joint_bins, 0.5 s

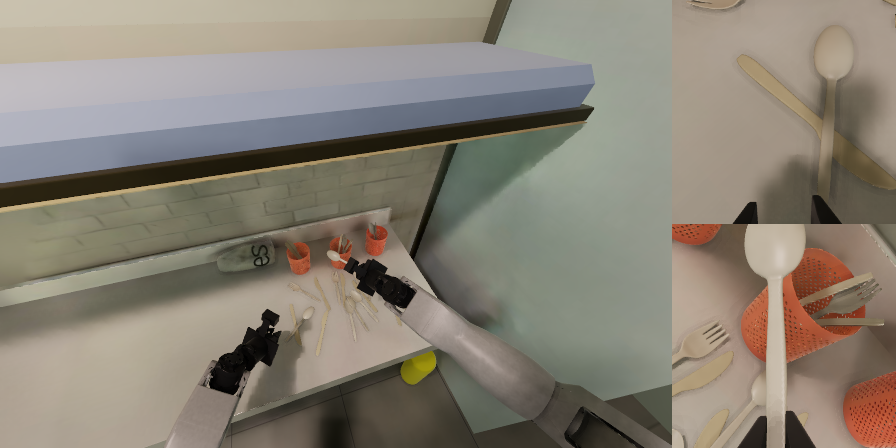R joints -22 -31 50 95 1 -32 7, 630 -19 174, 73 41 -54, 68 -50 53, 8. L joints -23 23 -3 -110 1 34 19, 451 247 93, 68 -26 -68, -44 -89 -10, 22. Torso joints -135. Base. Camera 157 61 849, 72 0 -70, 0 -100 0

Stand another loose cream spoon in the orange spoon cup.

91 110 154 120 169 143 149 6 139 133 111 144 118 119 131 67 128 128 128 128
